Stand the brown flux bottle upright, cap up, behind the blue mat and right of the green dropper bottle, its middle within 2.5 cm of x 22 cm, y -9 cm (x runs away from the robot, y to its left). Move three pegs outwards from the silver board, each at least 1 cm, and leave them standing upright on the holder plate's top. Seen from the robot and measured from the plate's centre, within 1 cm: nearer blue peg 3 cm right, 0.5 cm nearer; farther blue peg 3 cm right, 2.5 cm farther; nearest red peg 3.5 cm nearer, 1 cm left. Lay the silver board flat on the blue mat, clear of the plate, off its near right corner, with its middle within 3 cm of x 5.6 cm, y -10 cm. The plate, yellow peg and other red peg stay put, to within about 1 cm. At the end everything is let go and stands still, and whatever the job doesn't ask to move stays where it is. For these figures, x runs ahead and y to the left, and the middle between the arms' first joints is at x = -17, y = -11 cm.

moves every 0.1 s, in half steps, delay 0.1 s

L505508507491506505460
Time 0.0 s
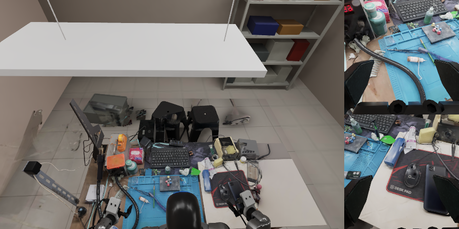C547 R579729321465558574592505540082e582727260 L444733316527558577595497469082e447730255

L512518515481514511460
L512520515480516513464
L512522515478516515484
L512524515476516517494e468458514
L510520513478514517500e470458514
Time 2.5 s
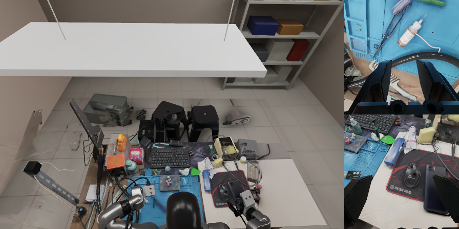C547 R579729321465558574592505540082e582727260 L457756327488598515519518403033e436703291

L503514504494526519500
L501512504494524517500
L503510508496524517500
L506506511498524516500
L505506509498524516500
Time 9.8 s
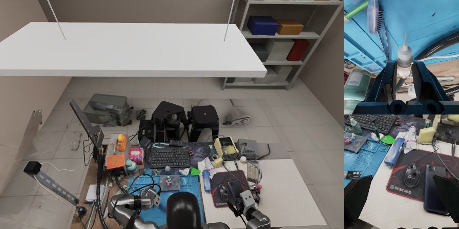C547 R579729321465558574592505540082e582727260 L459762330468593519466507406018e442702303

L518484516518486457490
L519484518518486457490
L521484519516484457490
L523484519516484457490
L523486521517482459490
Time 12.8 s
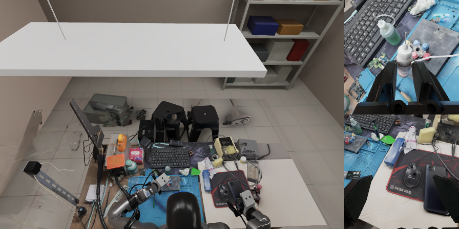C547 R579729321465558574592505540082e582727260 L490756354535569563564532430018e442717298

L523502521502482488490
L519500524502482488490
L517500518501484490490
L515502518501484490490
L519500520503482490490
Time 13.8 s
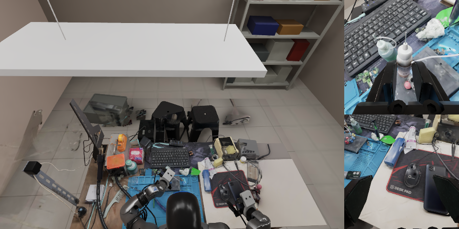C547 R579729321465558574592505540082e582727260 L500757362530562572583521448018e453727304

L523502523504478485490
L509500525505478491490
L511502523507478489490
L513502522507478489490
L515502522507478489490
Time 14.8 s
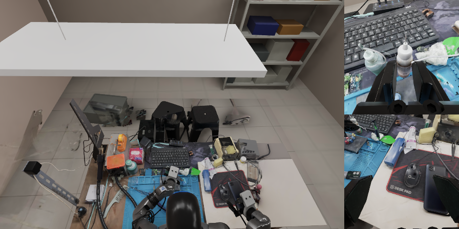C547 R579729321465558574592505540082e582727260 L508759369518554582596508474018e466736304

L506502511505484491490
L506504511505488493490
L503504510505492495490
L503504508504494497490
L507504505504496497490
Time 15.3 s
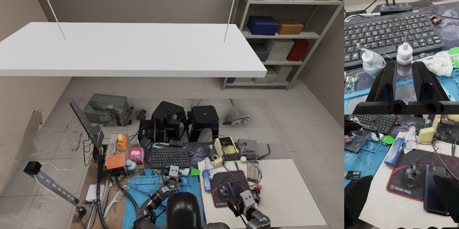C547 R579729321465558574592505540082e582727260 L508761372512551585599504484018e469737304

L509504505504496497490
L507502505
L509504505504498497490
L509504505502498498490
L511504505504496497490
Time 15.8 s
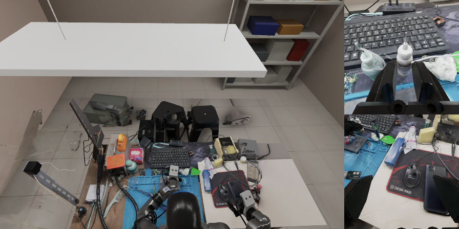C547 R579729321465558574592505540082e582727260 L508762374510550586599502488018e471738304

L511502505
L509500505504496497490
L509502505
L511500505504498497490
L509496505
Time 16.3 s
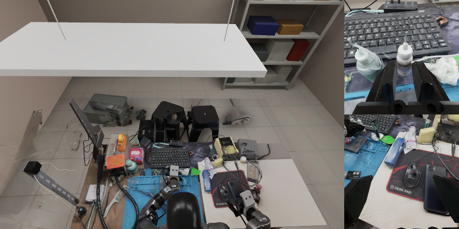C547 R579729321465558574592505540082e582727260 L508764375507550586600501491018e472738304

L510494503
L508494501
L510492501
L510492499
L510492499
L510492499
L510492499
L510492499
L510494499
L510494499
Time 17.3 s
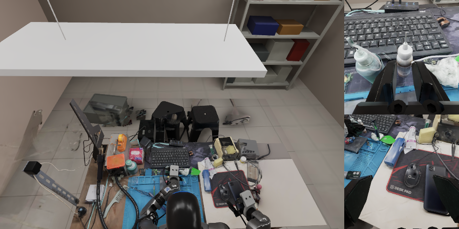C547 R579729321465558574592505540082e582727260 L508763375507549587600501492018e473738304

L508494499
L508496499
L508496499
L508496499
L508496499
L508496499
L508496499
L508496499
L506496499
L504496499
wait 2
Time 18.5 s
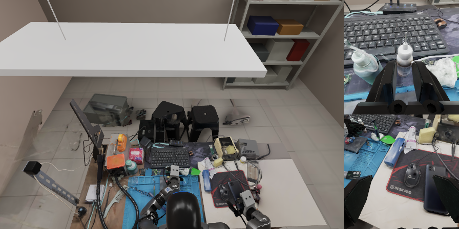C547 R579729321465558574592505540082e582727260 L509763375508548587600501491018e473738304

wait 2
L498508502
L496516503
L494522503
L494524501
L494524501
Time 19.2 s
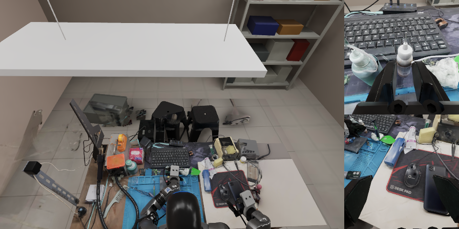C547 R579729321465558574592505540082e582727260 L509765375508548588600501491018e473738304

L496524501
L496520499
L497516496
L497512496
L496512499
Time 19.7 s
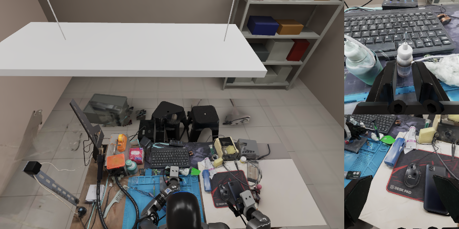C547 R579729321465558574592505540082e582727260 L508767376508547588600501491018e474739303

L498512498
L497510496
L497508496498500500514
L497508496498500500510
L499508496498500500508
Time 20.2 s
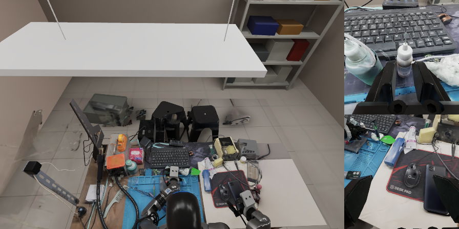C547 R579729321465558574592505540082e582727260 L508768376508547588600500491028e474739303

L497508496
L497508496
L497508496
L496500486
L497496476
L497496478
L497496476494500499500
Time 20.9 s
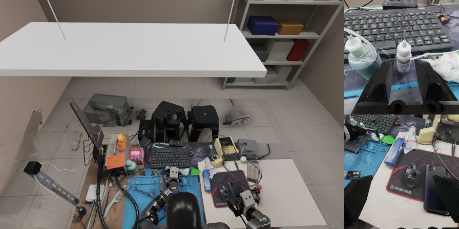C547 R579729321465558574592505540082e582727260 L508766374508546588600501490028e473740302

L494494473490498499500
L493492467486498500500
L493490467486496500500
L494494471488498500500
L492496473484496498500
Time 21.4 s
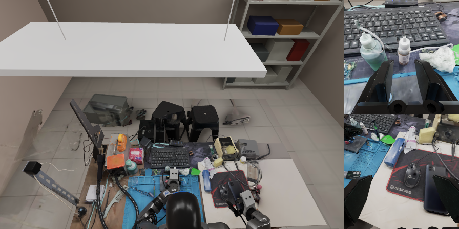C547 R579729321465558574592505540082e582727260 L508763368507551585600500492028e471740301

L488498473478496499500
L488498473476494499500
L493498477480496499500e508502501
L491498481480496501493
L491500481478496499493
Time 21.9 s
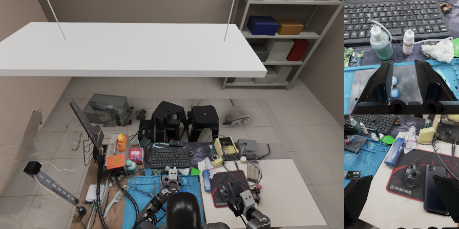C547 R579729321465558574592505540082e582727260 L506762364504562579600500496025e471740301

L489502481478496501500
L493500481480498499500
L496502484484498498500
L496504486484498498500
L496506486484498498500
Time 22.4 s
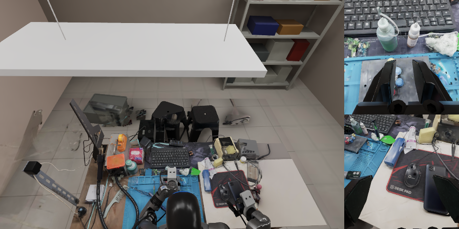C547 R579729321465558574592505540082e582727260 L503761361501571571600500499021e472739302

L494508487482498498500
L494508487482498498500e516502502
L496508488482498498500e519500504
L497506490486500500500
L493510491486500502500
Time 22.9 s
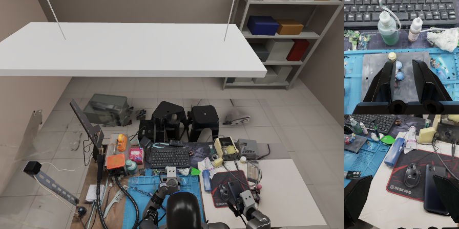C547 R579729321465558574592505540082e582727260 L502761360499577563600500502021e475739303

L497512492488500500500
L499514492486500498500
L499514492488500498500
L499512492488500498500
L499512492488500498500
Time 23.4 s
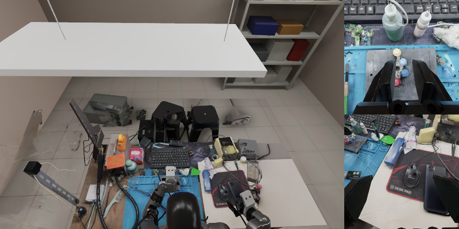C547 R579729321465558574592505540082e582727260 L501763359498581558600500503021e475738304

L499512492486500500500
L501512492488500500500
L501508492492500499500
L503506494494502499500
L503504496
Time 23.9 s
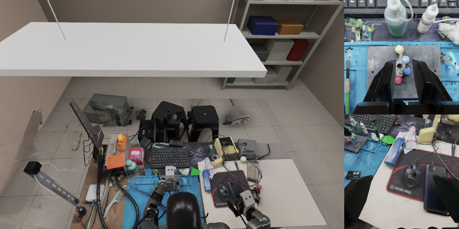C547 R579729321465558574592505540082e582727260 L500764358497584554600501505021e475738305

L505504495
L503504496
L503504496
L503504496
L503504496
L503504496
L503504496
L503504496
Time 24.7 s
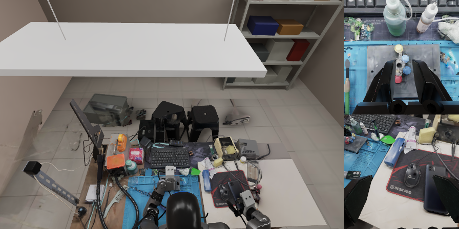C547 R579729321465558574592505540082e582727260 L500764358497585553600501504021e475738305

L502502498
hold
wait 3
L501504504500508500500
L501506506500514500500
L501506508500518500500
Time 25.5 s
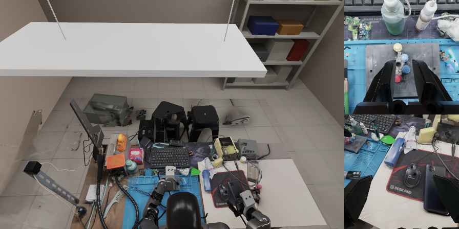C547 R579729321465558574592505540082e582727260 L501765358500585552600500500021e475737305

L501506508500518500500
L501506508500518500500
L499506508500516502500
L499506506500514502500
L497506504502508502500
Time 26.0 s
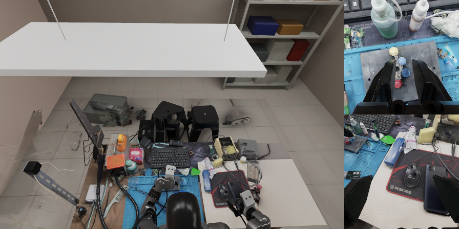C547 R579729321465558574592505540082e582727260 L502766359508586551599499487021e472736307

L496508503
L496508503
L496510503
L496506503
L494508501
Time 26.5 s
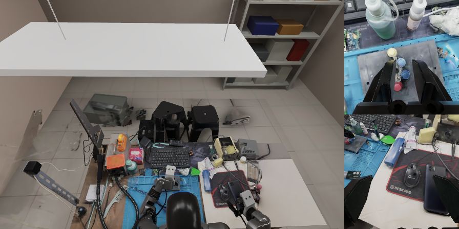C547 R579729321465558574592505540082e582727260 L502767360509585552599499485021e471735307

L494510501
L494512501
L492510503
L492506501
L494504501
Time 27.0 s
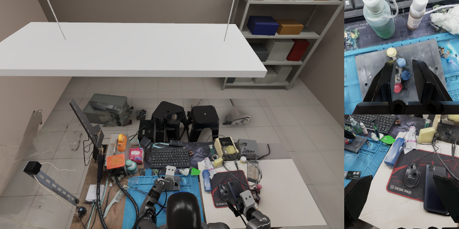C547 R579729321465558574592505540082e582727260 L502768360509585552599499485021e471736307

L494502501
L496502501
L496502501
L496502501
L496502501
L496502501
L496502503
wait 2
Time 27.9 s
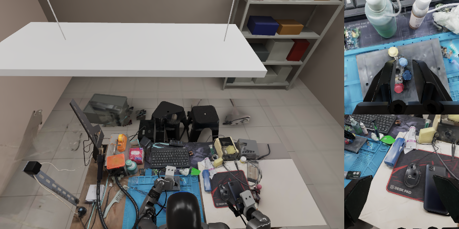C547 R579729321465558574592505540082e582727260 L501769360508585552599499485021e471736306

hold
L498500500500500502479
L498500500498500502479
L498500500498500500492
hold
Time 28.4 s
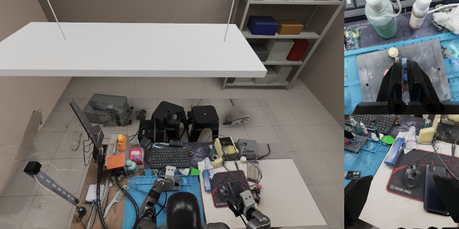C547 R579729321465558574592505540082e582727260 L501769360508585552599500486005e471736306

hold
hold
L506496499
L512494500
L524494501
L535492503
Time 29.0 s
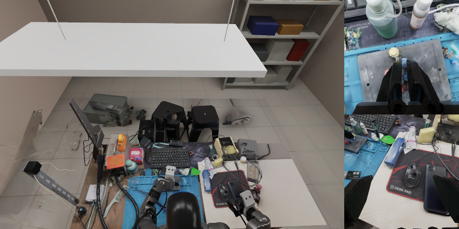C547 R579729321465558574592505540082e582727260 L502768360507586551599500486005e472735307

L537494503
L525496503
L518498502
L515498504
L512500502
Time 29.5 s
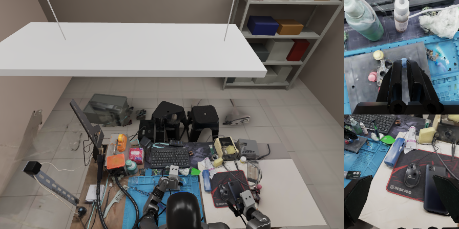C547 R579729321465558574592505540082e582727260 L508768360508586550599499485005e476735308

L508502503
L504502501
L504502501
L504500501502500500517
L502500502502500502517
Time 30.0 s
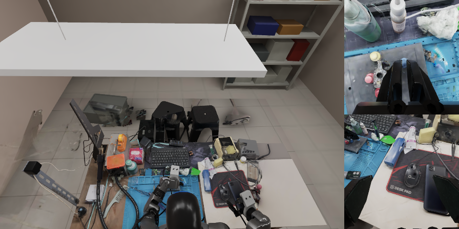C547 R579729321465558574592505540082e582727260 L508769361508586551599500486008e476735308

L504500499502500500512
L504500499
L504500499
L504498501
L504498499
L504486499
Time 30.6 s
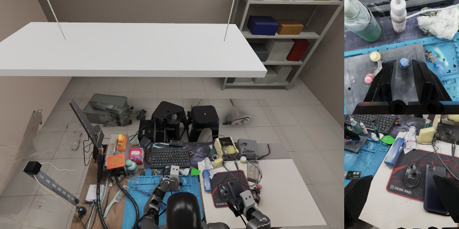C547 R579729321465558574592505540082e582727260 L508769361508586551599500486021e476735308

L504474499
L499474494
L496480488
L497488490
L492496489
